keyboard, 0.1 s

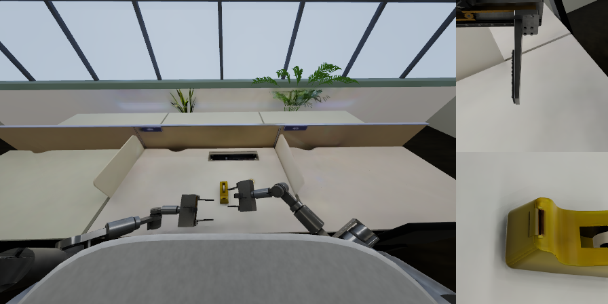R 12 765 400, -72 65 23, -5 -38 92, 94. L -95 734 312, 100 0 1, 1 39 -92, 94. Base. Camera 893, 0 68 74, 100 0 0

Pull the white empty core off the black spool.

B 5 0 0.0
